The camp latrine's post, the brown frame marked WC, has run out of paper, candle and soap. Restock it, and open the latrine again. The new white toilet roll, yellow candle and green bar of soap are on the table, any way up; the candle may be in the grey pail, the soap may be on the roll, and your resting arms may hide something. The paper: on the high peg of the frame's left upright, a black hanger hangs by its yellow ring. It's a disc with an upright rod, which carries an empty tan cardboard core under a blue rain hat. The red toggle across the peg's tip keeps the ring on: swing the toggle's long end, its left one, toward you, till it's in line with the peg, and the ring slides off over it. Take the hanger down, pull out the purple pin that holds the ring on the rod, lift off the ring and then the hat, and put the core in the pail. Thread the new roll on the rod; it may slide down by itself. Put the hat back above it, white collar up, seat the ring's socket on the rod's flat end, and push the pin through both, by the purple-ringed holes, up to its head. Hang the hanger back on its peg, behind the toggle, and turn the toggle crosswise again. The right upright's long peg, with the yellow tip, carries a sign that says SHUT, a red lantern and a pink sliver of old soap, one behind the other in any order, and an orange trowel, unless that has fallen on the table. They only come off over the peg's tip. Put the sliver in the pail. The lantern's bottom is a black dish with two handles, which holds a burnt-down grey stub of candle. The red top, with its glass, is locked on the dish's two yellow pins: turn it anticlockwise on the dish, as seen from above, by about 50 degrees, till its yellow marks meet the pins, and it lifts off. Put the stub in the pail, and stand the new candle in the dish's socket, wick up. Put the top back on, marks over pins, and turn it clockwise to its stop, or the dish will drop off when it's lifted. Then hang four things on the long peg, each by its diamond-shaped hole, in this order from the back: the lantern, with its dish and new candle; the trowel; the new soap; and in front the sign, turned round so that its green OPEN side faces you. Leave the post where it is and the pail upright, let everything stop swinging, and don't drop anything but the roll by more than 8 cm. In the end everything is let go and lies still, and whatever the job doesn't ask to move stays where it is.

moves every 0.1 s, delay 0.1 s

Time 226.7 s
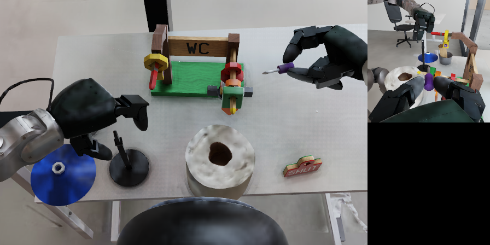C563 R538643345406525478478502598012e567617287 L474648316546585474580473553056e422610270

L525510491504511509500e504514510
L525505499506508511500
L531504503508509514500
L527503501506507511500
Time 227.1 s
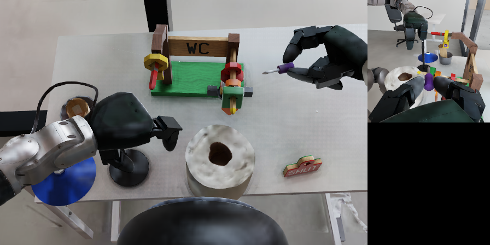C563 R538643345406525478478502598012e567617287 L484653312529591472591483539056e425615275

L524505506505505510500
L527504512504504510500
L529502512504505509500
L519508514503502509500
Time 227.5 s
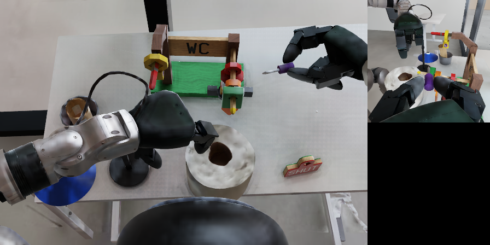C563 R538643345406525478478502598012e567617287 L495654313515595474595493529056e431619284

L514511513501503507500
L512511513501503506500
L510508511501503505500
L507507506501502502500
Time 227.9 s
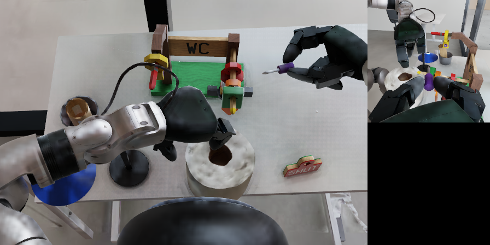C563 R538643345406525478478502598012e567617287 L500659317505596474597502526056e438621290

L504507502
L503506500
L504505499
L504504498
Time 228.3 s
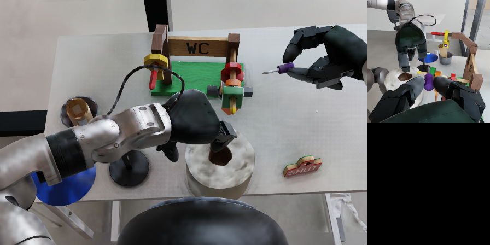C563 R538643345406525478478502598012e567617287 L500662317503596474597504525056e440622291

L504504499
L505503499
L505500499
L504498501
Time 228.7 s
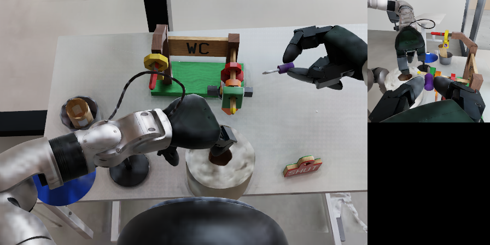C563 R538643345406525478478502598012e567617287 L500665317503596474597504525056e440623290

L504497501
L504497501
L504496500
L503496501
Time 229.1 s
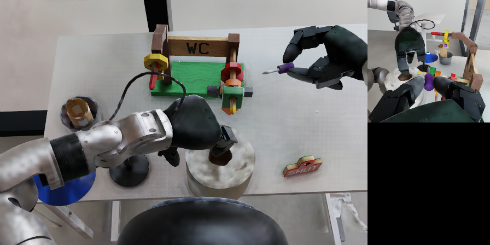C563 R538643345406525478478502598012e567617287 L500665317503596474597504524056e440623290

L503497501
L501498500
L501499500
hold
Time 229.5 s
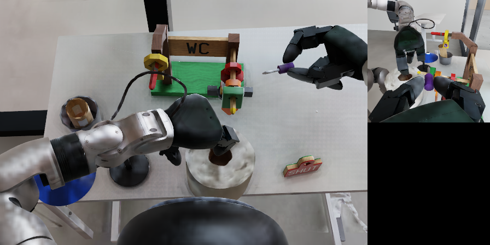C563 R538643345406525478478502598012e567617287 L501664317504597475597502524056e440623290

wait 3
L499505498
L499509496
L499510496
L499510496
L500509497
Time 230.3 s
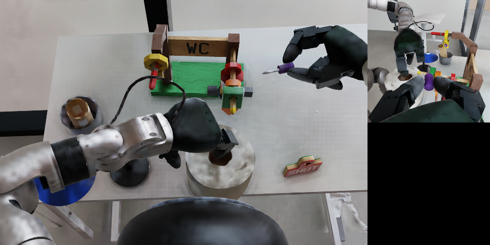C563 R538643345406525478478502598012e567617287 L501666316504597475597502524056e440625290

L500510497
L500509498
L500508499
L500506500
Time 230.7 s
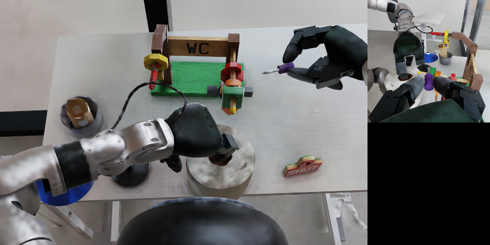C563 R538643345406525478478502598012e567617287 L501669315504597475597502524056e440626290

L500505499
L499504499
L499503499
L499502499
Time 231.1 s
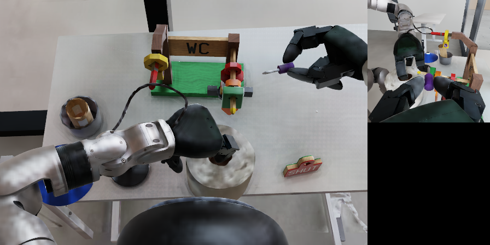C563 R538643345406525478478502598012e567617287 L501670315504597475597502524056e441626290

L499502499
L499502499
L500501499500500501460
L500501499500500500460
L500500500500500500460
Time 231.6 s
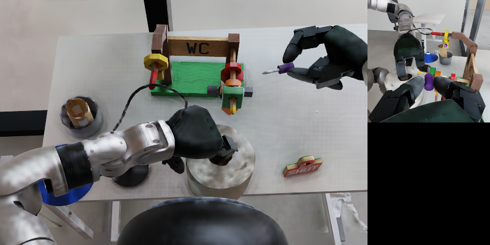C563 R538643345406525478478502598012e567617287 L501670315504597475597502524044e441626290

L500500499500500500465
L500500500500500500465
L500500500500500500465
hold
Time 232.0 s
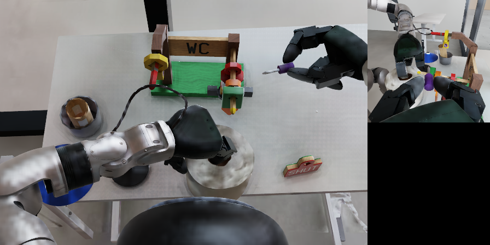C563 R538643345406525478478502598012e567617287 L501670315504597475597502524039e441626290

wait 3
L500490500
L501481500
L493477496
L487477493500499499490
L477478488
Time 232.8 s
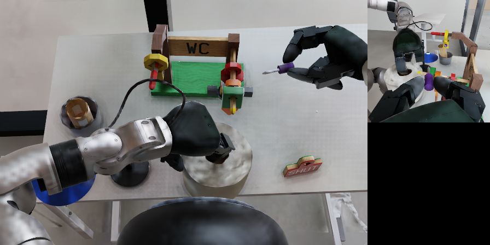C563 R538643345406525478478502598012e567617287 L498666315502597475597504525039e438623289

L475477484
L483483487
L483481486500501497490
L478477484500501497490
